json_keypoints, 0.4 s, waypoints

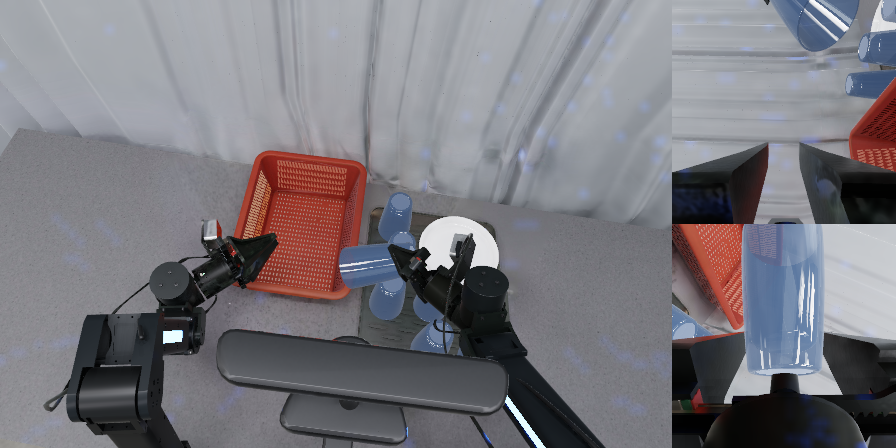R 385 -71 278, 69 65 -31, -3 46 89, 62. L 394 158 273, 65 -76 4, 2 -4 -100, 23. Camera 2 22 1048, 49 3 -87, 10 -100 2
{"right": {"points": [302.5, -149.4, 315.7, 386.6, -89.9, 241.8, 384.1, -52.4, 314.6]}, "left": {"points": [315.8, 249.2, 267.9, 394.5, 157.6, 251.5, 393.8, 159.4, 294.6]}}

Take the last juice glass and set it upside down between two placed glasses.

{"right": {"points": [278.0, -135.6, 329.3, 362.3, -87.9, 255.5, 359.4, -57.7, 283.1]}, "left": {"points": [312.1, 253.7, 268.0, 389.6, 161.3, 250.1, 389.6, 163.0, 293.2]}}
